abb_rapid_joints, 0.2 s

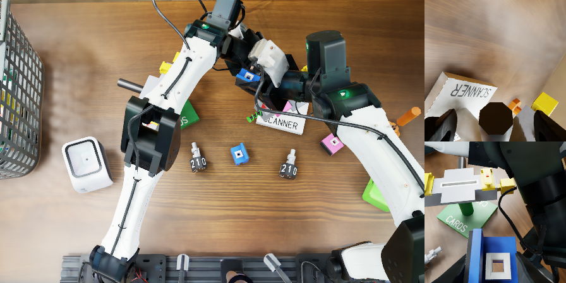R joints 15 91 69 -22 -37 -30, 384 -40 223, 40 74 -54, 88 -47 1, 34. L joints -25 147 133 -47 39 -61, 497 -96 96, 8 -74 -67, 39 -59 71, 61. Camera 30 32 906, 30 1 -95, 0 -100 -1
T_ROB_R: MoveAbsJ [15.4,90.6,69.4,-21.9,-37.0,-30.0], vmax, fine, tool0;
T_ROB_R: g_MoveTo 33.9;
T_ROB_L: MoveAbsJ [-24.6,147.5,133.4,-47.1,39.3,-60.8], vmax, fine, tool0;
T_ROB_L: g_MoveTo 61.3;

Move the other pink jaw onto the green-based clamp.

T_ROB_R: g_MoveTo 23.3;
T_ROB_L: MoveAbsJ [-24.6,147.1,132.7,-46.9,39.2,-60.8], vmax, fine, tool0;
T_ROB_L: g_MoveTo 61.6;
